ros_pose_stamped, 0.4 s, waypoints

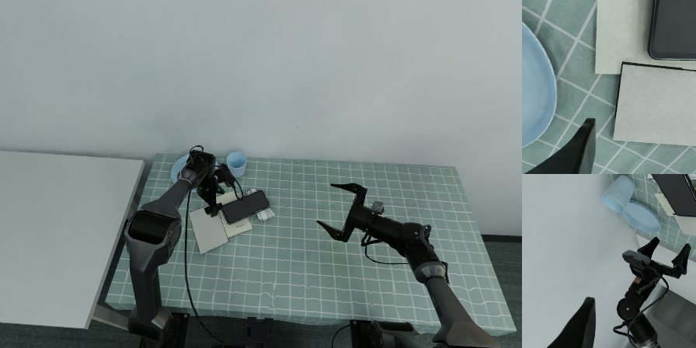R 293 -142 264, 57 72 -41, -78 31 -54, 99. L 379 214 91, -3 3 -100, -88 -47 1, 98. Camera -86 45 964, 56 0 -83, 4 -100 3
right_pose: {position: {x: 0.2927, y: -0.1420, z: 0.2638}, orientation: {x: -0.581, y: 0.605, z: 0.074, w: 0.539}}
right_gripper: {position: 0.0986}
left_pose: {position: {x: 0.3791, y: 0.2138, z: 0.0914}, orientation: {x: -0.857, y: 0.514, z: 0.018, w: 0.005}}
left_gripper: {position: 0.0984}

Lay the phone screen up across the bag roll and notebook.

right_pose: {position: {x: 0.2926, y: -0.1420, z: 0.2638}, orientation: {x: -0.582, y: 0.604, z: 0.075, w: 0.539}}
right_gripper: {position: 0.0994}
left_pose: {position: {x: 0.3804, y: 0.2140, z: 0.0941}, orientation: {x: -0.857, y: 0.514, z: 0.012, w: 0.010}}
left_gripper: {position: 0.0998}
